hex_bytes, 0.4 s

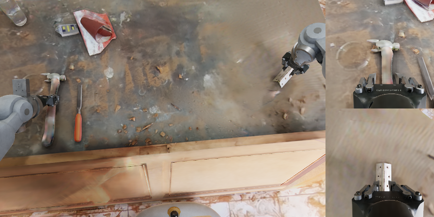R 484 934 526, 17 97 19, 73 0 -68, 22. L -424 960 432, -1 84 55, 100 0 3, 47. Camera 973, 0 93 37, 100 0 0

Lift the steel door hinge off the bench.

7F17FF863800800800C8A800800800800800800866
